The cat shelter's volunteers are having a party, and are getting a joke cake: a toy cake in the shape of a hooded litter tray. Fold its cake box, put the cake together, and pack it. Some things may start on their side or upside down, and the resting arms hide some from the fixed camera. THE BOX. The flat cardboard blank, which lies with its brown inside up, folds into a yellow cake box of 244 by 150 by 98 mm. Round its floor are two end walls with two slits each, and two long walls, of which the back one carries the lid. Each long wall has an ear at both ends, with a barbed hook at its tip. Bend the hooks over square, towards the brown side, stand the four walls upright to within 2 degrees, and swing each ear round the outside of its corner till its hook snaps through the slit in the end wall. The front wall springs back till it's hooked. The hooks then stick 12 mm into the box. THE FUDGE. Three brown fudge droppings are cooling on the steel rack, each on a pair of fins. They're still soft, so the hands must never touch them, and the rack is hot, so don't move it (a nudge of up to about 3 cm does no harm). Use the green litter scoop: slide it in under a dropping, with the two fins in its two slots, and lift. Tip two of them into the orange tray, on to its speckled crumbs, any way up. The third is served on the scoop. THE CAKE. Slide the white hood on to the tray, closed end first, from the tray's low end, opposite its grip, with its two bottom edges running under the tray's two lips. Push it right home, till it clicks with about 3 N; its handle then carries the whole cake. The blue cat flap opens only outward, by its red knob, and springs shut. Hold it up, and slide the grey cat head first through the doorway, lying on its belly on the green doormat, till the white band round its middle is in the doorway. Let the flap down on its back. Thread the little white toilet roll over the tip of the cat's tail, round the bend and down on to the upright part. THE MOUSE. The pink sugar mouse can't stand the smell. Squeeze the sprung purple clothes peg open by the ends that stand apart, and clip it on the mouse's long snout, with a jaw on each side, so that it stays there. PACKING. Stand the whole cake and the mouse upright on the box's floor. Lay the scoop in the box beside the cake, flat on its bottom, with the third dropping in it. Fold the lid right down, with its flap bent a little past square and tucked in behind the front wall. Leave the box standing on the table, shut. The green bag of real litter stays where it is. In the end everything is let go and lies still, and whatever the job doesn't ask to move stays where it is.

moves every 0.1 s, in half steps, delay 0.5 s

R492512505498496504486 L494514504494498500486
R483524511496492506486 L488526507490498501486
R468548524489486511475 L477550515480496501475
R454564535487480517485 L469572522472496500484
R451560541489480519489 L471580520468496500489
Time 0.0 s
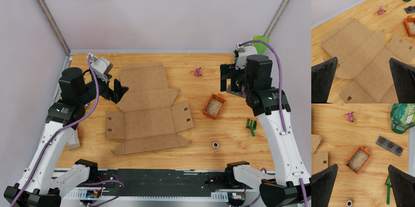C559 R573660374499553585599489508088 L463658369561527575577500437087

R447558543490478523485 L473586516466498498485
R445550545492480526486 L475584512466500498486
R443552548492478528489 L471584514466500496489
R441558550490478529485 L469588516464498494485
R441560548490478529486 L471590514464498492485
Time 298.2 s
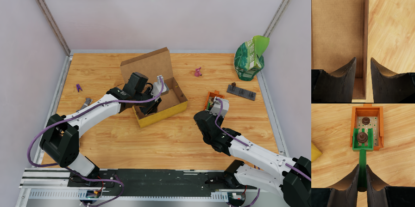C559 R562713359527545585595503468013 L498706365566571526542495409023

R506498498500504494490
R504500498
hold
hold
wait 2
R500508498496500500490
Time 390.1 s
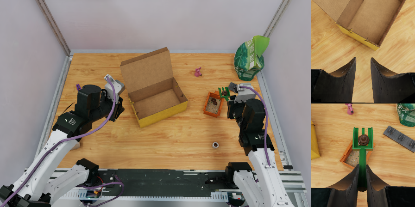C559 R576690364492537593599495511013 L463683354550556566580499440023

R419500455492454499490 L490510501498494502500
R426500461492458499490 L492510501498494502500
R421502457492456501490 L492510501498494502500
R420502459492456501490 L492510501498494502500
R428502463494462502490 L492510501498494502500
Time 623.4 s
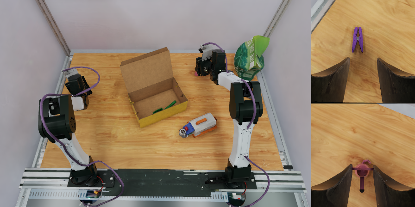C559 R557725441465551578591500541037 L395729408460551577588497548045

R500476496
R500474498
R500474500
R500476502
R500476502
R500476502
R500476502
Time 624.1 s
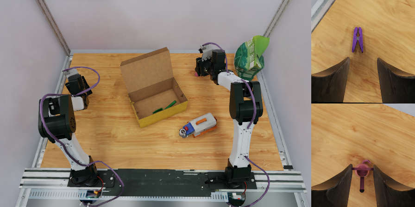C559 R557725441465552578591501541037 L395729408460551577588497548045

R500478502
R500476502 L500498498
R500478502 L496494498500500504500
R500482502 L494492498
R500484502 L494492498
R500486502 L496492500
R500486502 L496492500
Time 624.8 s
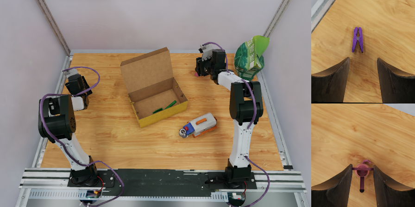C559 R557725440465552578591501541037 L395729408460551577588497548045

R500486502 L498492500
R500486502 L498492500
R500486502 L498492500
R500486502 L498492500
R500488502 L498492500
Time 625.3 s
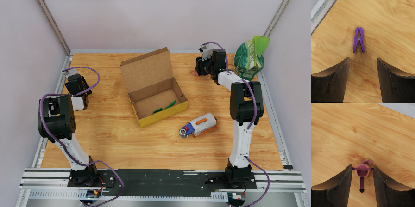C559 R557724441465552578591500541037 L395729407460551576587497548045

R500492500 L500492500
L500492500
L500492500
R500506500 L500492502
R500506500 L500492502
R500506500 L500492502
R500506500 L500492502
R500504500 L500492500
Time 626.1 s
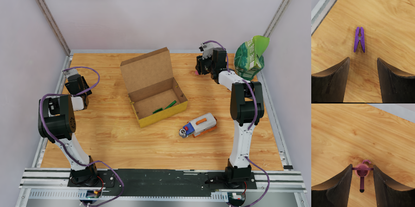C559 R557722441465551579591500541037 L395730407459551576588498548045

R500506500 L500492502
R500506500 L500492500
R500504500 L500492500
R500492498 L500494500
R500480500 L500494500
R500468498 L500494500
R500458498 L500492500
R503456488 L500494500
R506458476 L502494500
R511450451494500500490 L502494500
R517440429490498499490 L502494500
R512438403488498499490 L502492500
R506444384484496499490 L502494502
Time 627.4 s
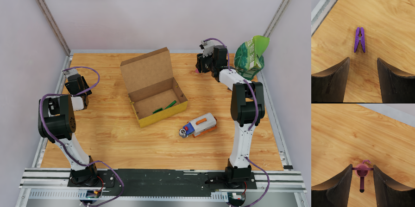C559 R557716441465550579591500541037 L395730407459551576588498548045

R498470384482496497490 L502494500
R487494389480494497490 L502494500
R481516399478494497490 L502494502
R474532400476494496490 L502494500
R468534402478496495490 L502494500
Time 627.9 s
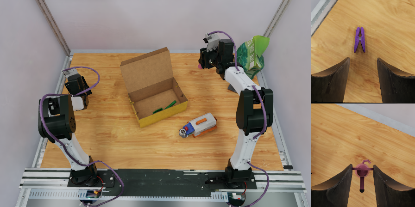C559 R557696431465547581591499541037 L395730407459551576588498548045

R468530402480498495490 L502494500
R466526404482500495490 L502494500
R464528407482500497490 L502494500
R464534409482502497490 L502494500
R462544411482502495490 L502494500
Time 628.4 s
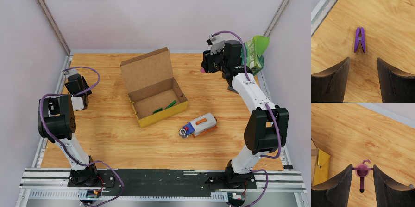C559 R555687415463550579590499543037 L395730407459551576588498548045

R462548411482502495490 L500494500
R461550415482502495490
R461552419484504495490
R459554421486506493490
R459558423486506493490
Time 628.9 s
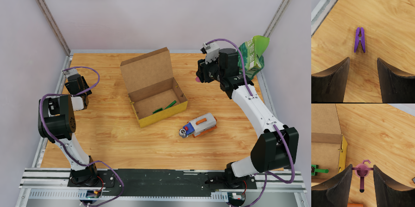C559 R547682398461551577589499546037 L395729407459551576588498548045

R457560427486506493490
R458562433488508493490
R458564435489508491490
R456570437491508491490
R456568443493510491490
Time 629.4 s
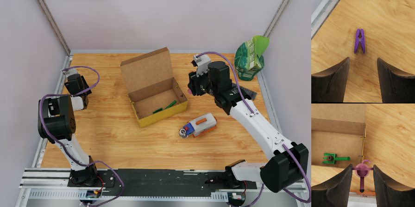C559 R534682379458552574587500550037 L395728407459550576588498548045

R455570447495510492490
R453568453496510494490
R449566457500510496490
R446568460500512496490
R442576466502512496490
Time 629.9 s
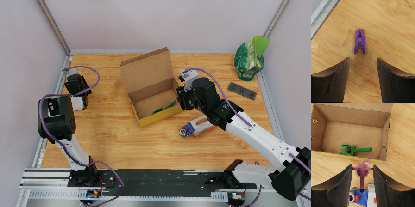C559 R523685366456553572585500552037 L395728407459550576588498548045

R442582472502512494490
R444586474502512494490
R443588478502510494490
R441588482504510496490
R443592486504510496490
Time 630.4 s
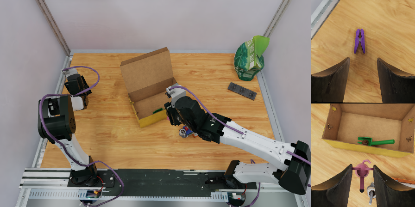C559 R511691353454553571584500554037 L395728407459550576588498548045

R466576494504510496490
R472572500504510496490
R478566505504510496490
R474570504504508496490
R476572498503506492490
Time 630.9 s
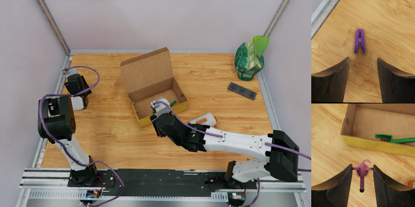C559 R498701346454553571584499555037 L395728407459550576588498548045

R482562499502506494490
R492552501502506494490
R494548504502506494490
R496548504502506494490
R496552504503506492490
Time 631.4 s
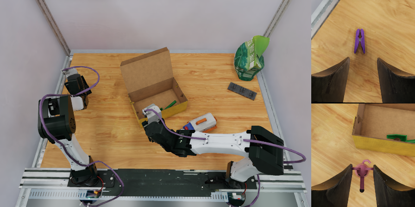C559 R490709344454551573585500553037 L395728407459550576588498548045

R496552502503506492490
R496552502503506492490
R498546502503506492490
R502540504503504492490
R506536504503504492490
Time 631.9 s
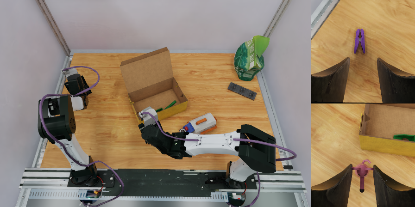C559 R487713344454550573585500553037 L395728407459550576588498548045

R508532507503506492490
R510534505503506492490
R510536505501504490490
R510536505501504490490
R510536505501504490490
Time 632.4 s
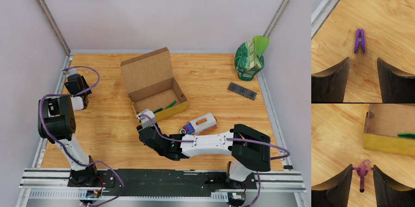C559 R485715343454550573585500553037 L395728407459550576588498548045

R510536505501504490490
R510536505501504490490
R510536505501504490490
R510534505501504492490
R510524503500504494490
R508512503
R508506501
R508508501
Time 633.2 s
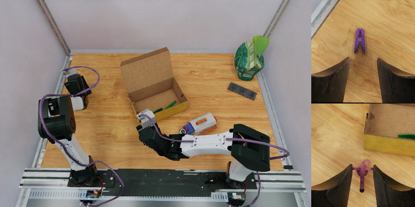C559 R485717343455550573585499553037 L395729407459550576588498548045

R506508500
R506508500
R506508500
R506508500
R506508500
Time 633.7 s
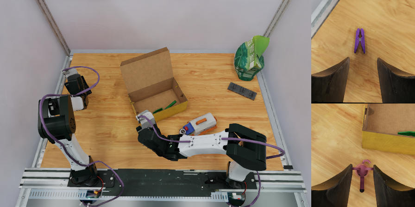C559 R485718344456551574585498552037 L395729407459550576588498548045

R506508500
R506508498
R506508498
R506506498
R504504498
R504504498
R502504498
R502504498
R502504498
R502504498
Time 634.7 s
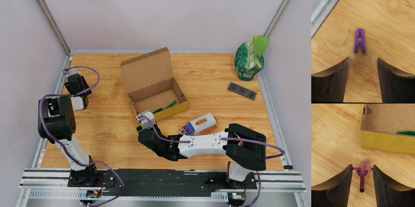C559 R486719344457551575586497551037 L395729407459550576588498548045

R502504498
R502504498
R502504498
R502504498
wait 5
R500504500
R500508500
R500520500
R500526500
R498522500502500500490
R496516500
R494510502
R494508502
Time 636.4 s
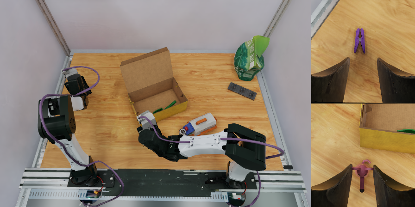C559 R486721344457551574586497551037 L395729407459550576588498548045

R498512502
R498512502
R500514500
R502516498
R504516496
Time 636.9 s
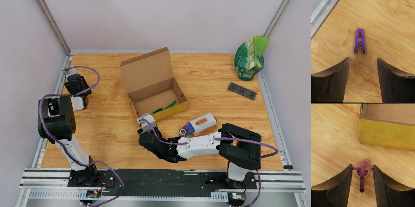C559 R486725343458552574586496551037 L395729407459550576588498548045

R504516496
R504516496498496494514
R504516496498496494513
R506516494498496494512
R504512496498496494500
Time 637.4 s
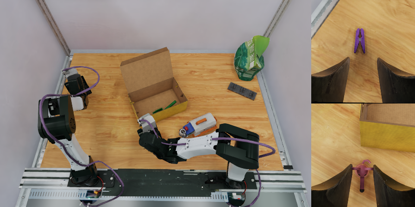C559 R485725344457549576586498550037 L395729407459550576588498548045

R500506496
R498504498
R500504498
R498504498
R498502498
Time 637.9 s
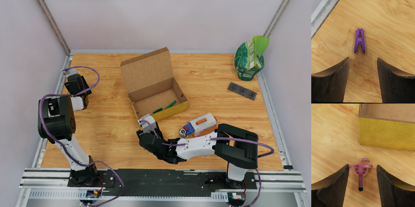C559 R486727344458549576586497550049 L395729407459550576588498548045

R498502498
R498502498
hold
R498502498
R498502498
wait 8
R502492496 L494500498498500502500
